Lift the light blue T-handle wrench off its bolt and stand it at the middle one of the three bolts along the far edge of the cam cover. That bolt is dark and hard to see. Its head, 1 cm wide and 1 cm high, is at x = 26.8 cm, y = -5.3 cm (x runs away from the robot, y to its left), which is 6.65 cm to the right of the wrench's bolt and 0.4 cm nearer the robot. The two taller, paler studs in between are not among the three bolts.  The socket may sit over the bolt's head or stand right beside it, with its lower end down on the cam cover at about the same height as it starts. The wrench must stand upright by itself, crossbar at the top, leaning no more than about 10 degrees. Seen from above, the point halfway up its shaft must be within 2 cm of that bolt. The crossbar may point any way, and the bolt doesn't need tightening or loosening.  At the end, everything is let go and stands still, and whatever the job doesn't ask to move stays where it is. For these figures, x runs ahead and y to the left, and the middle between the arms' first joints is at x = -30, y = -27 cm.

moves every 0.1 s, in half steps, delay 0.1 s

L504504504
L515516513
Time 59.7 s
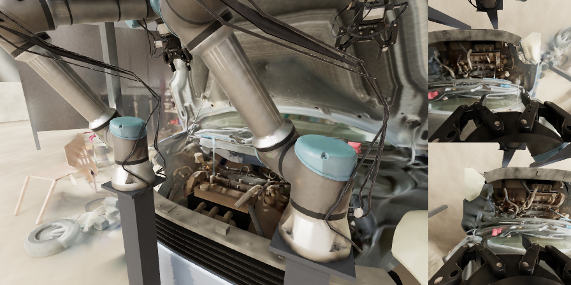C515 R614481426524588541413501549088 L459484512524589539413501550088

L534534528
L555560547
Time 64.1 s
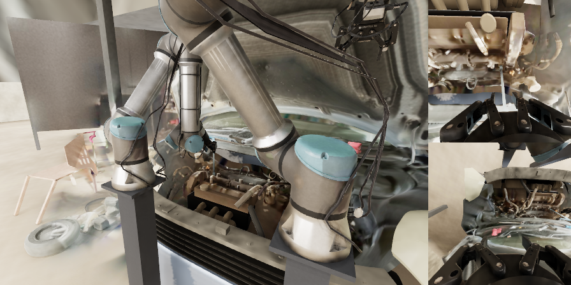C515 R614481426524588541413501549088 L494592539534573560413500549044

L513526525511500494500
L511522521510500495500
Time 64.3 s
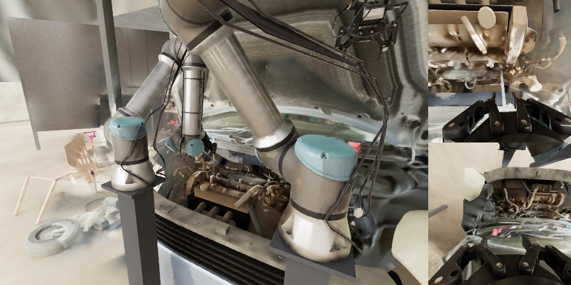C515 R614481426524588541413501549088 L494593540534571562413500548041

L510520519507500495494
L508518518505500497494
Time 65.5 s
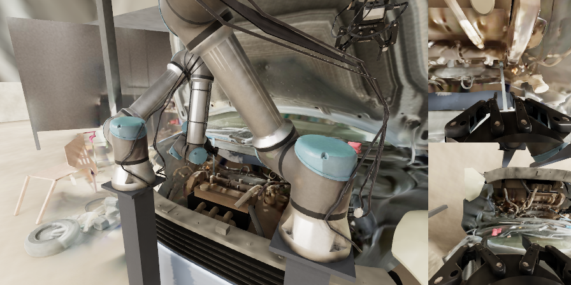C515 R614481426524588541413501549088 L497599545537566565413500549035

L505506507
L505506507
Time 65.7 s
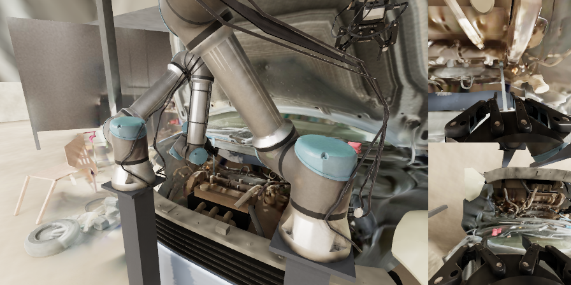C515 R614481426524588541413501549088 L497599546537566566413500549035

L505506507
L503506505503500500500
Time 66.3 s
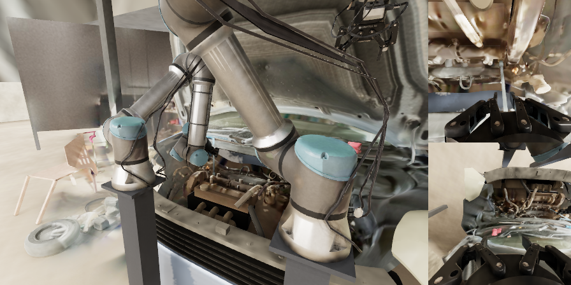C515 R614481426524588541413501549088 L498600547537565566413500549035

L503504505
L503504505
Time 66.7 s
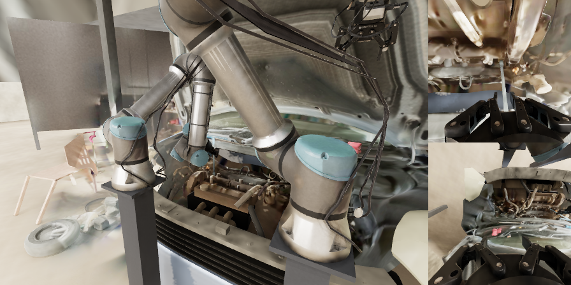C515 R614481426524588541413501549088 L498601547537565566413500549035

hold
hold
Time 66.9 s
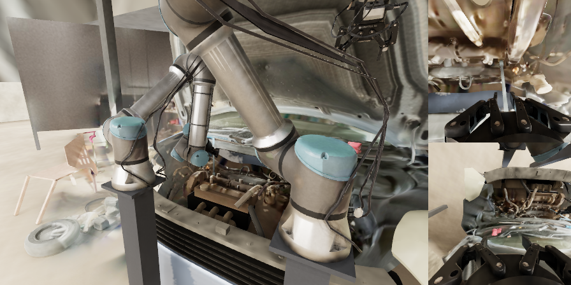C515 R614481426524588541413501549088 L499601547537565566413500549035

hold
L500500500501500499465
L500500500501500499465
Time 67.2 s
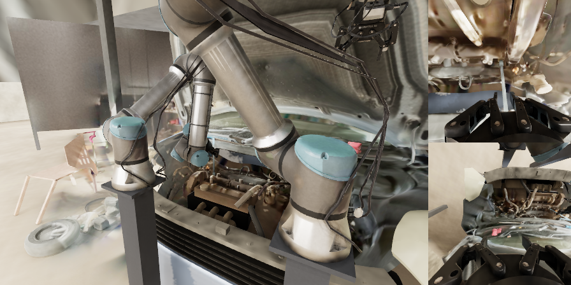C515 R614481426524588541413501549088 L499601548537565567413500549035

L500500500501500499465
hold
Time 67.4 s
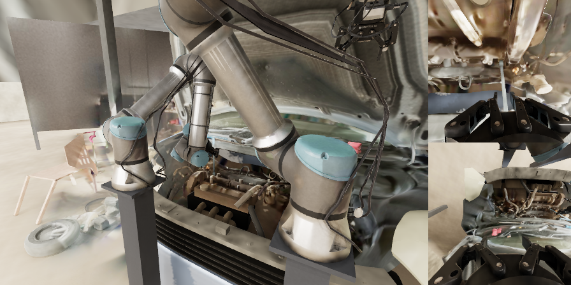C515 R614481426524588541413501549088 L498601548537565567413500549035

L500498500500500500476
L500498500500500500490
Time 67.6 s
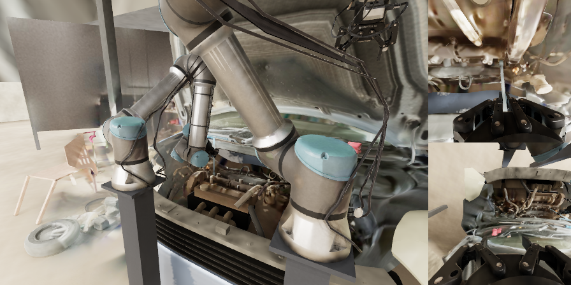C515 R614481426524588541413501549088 L498601548537564567413500549011

L500498500500500500489
L500498500500500500489
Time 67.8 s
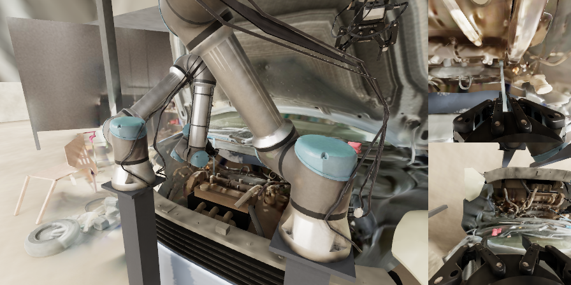C515 R614481426524588541413501549088 L498601548537564567413500549011

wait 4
L500492500
L500486500
L500474500
L500466500
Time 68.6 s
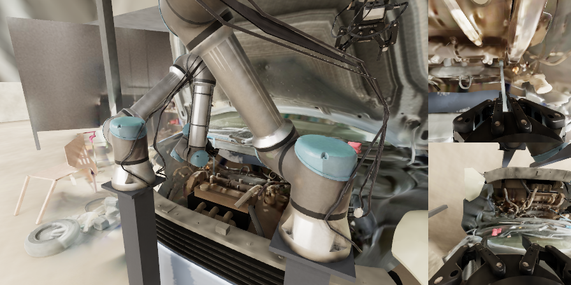C515 R614481426524588541413501549088 L499601548537564567413500549011

L501458499497500497490
L501454499497500495490
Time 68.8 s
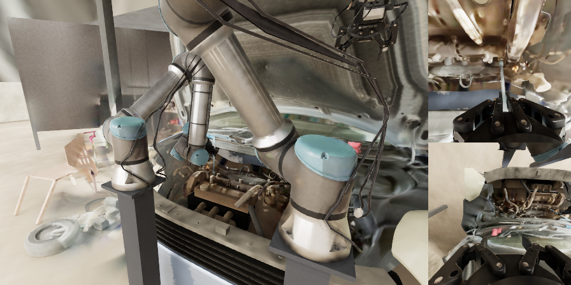C515 R614481426524588541413501549088 L499599548537564567413500549011

L504458496491500484490
L505462494484500473490
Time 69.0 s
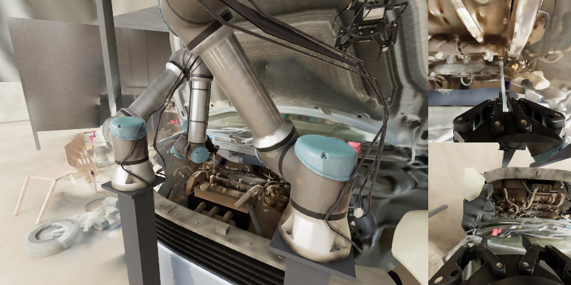C515 R614481426524588541413501549088 L499596548538565566413501549011

L507470493477500460490
L508478491473500452490
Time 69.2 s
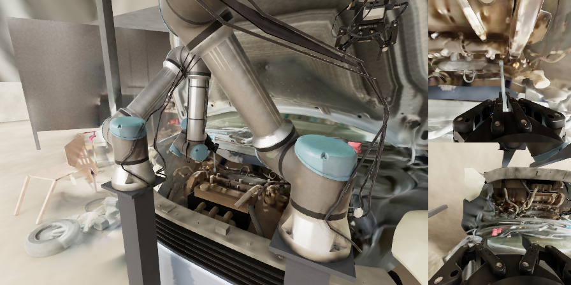C515 R614481426524588541413501549088 L499594547541564565413507548011

L507484493478500459490
L507488495486500471490
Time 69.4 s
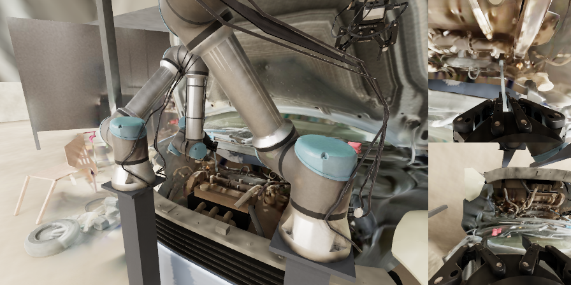C515 R614481426524588541413501549088 L499592547547564561414518548011

L504496496491500484490
L503498497497500492490
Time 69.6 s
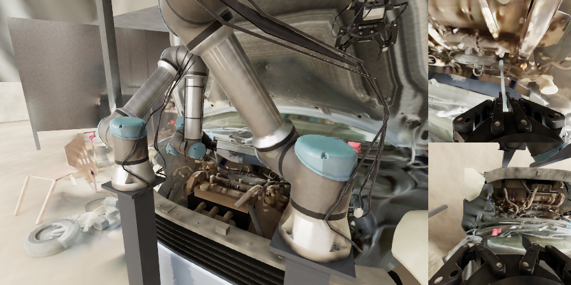C515 R614481426524588541413501549088 L500591546552562559416526547011

hold
hold
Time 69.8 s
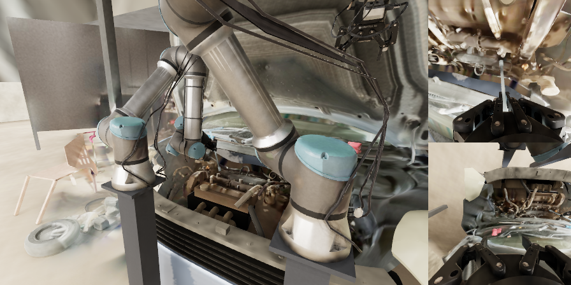C515 R614481426524588541413501549088 L500591546553562558416528547011

hold
hold
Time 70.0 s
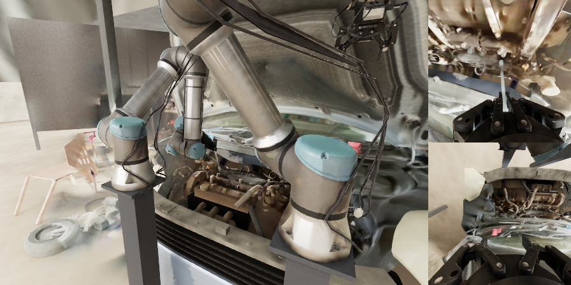C515 R614481426524588541413501549088 L500591546553562558416528547011

hold
hold
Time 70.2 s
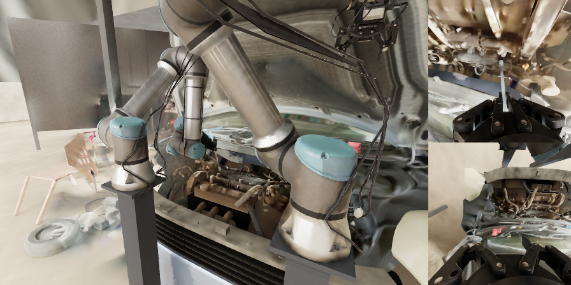C515 R614481426524588541413501549088 L500591546553562558416528547011

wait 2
L503508497497500497490
L505514494496500496490
L507520493495500493490
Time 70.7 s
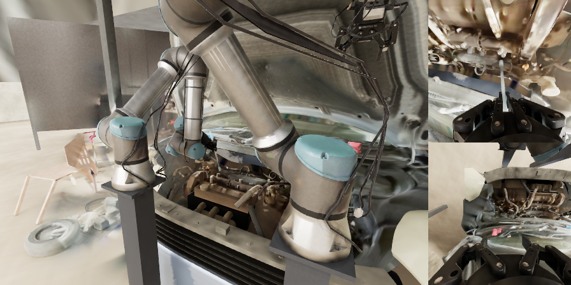C515 R614481426524588541413501549088 L500591546553562558416529547011

L505522491495500493490
L507526493497500495490
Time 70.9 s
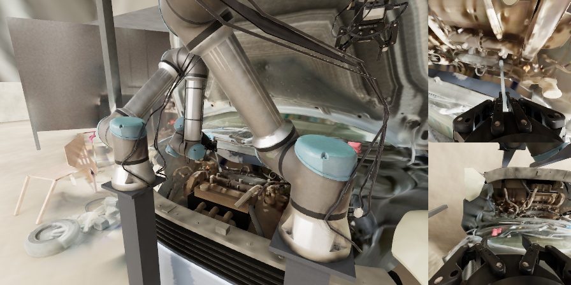C515 R614481426524588541413501549088 L501593545554562557417530546011

L507528493
L507528495
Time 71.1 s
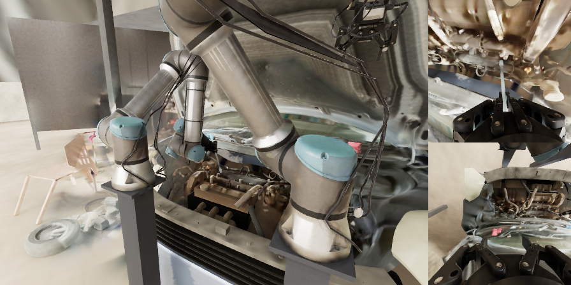C515 R614481426524588541413501549088 L501594545555561557417532546011

L505530497
L505530497
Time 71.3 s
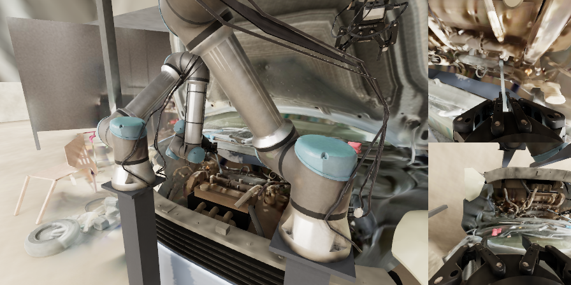C515 R614481426524588541413501549088 L501596545555561557417532546011

L503526497
L501524499
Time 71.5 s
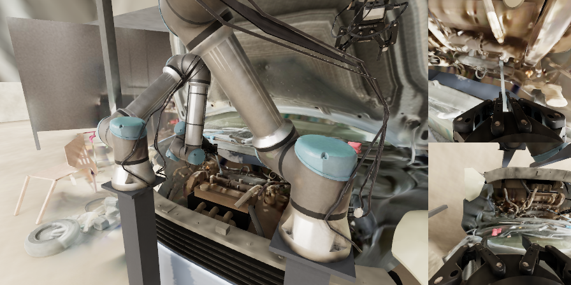C515 R614481426524588541413501549088 L502598544555561556417533546011

L501518499
L500514500
